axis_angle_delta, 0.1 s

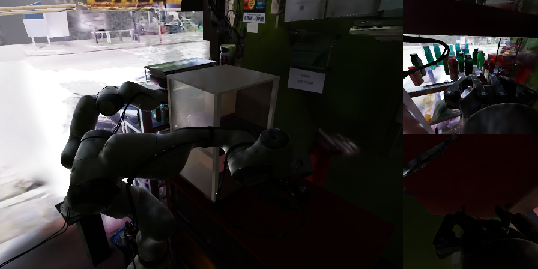R 348 -657 96, 50 0 -87, 2 100 1, 87. L 636 192 69, 38 92 -10, 92 -39 0, 30. Camera -330 -889 677, 64 61 -46, 69 -72 0

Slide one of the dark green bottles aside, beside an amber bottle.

left position: -5.0 1.3 -0.8; rotation: 0.54 -0.22 0.81 6.8; gripper: 5.3
